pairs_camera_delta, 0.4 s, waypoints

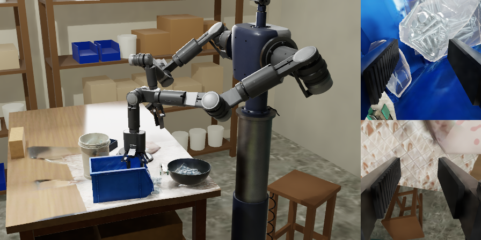R -103 23 2134, 13 91 39, -50 -28 82, 38. L -189 228 1820, -1 94 34, -98 -7 18, 49. Camera 908, 0 -94 -34

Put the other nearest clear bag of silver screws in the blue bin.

R: position x=+0 y=+0 z=+0 rotation rx=+0.0 ry=+0.0 rz=+0.1 grip=+2 | L: position x=+2 y=-20 z=-6 rotation rx=+0.1 ry=+0.0 rz=+0.0 grip=+2
